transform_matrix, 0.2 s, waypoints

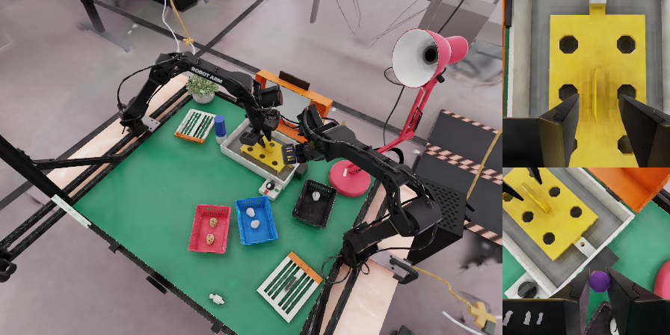R 175 -182 145, 33 33 -88, 69 -73 -2, 13. L 201 -18 77, -1 -40 -92, -100 4 0, 33. Camera -389 -344 914, 46 31 -83, 55 -83 0
right matrix: 0.647 0.688 0.330 0.175 0.602 -0.726 0.334 -0.182 0.469 -0.017 -0.883 0.145; gripper: 0.013
left matrix: -0.041 -0.999 -0.014 0.201 -0.915 0.043 -0.402 -0.018 0.402 -0.004 -0.916 0.077; gripper: 0.033

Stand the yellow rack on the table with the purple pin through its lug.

right matrix: 0.647 0.687 0.330 0.175 0.601 -0.726 0.333 -0.182 0.468 -0.017 -0.883 0.145; gripper: 0.000
left matrix: -0.040 -0.999 -0.014 0.201 -0.914 0.043 -0.404 -0.021 0.404 -0.003 -0.915 0.070; gripper: 0.032
